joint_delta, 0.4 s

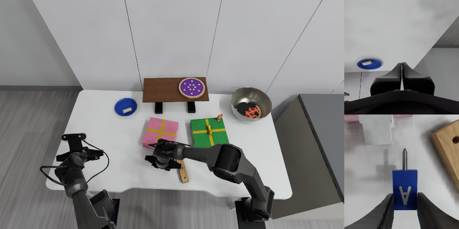R joints 64 125 -86 -6 57 86, 183 67 50, 7 -6 -100, -29 -96 4, 25. L joints 35 46 -26 -19 37 38, 203 393 199, 59 21 -78, -18 98 13, 0. Camera -131 37 982, 54 -1 -84, -1 -100 0

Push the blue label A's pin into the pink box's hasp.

R501530467491486488475
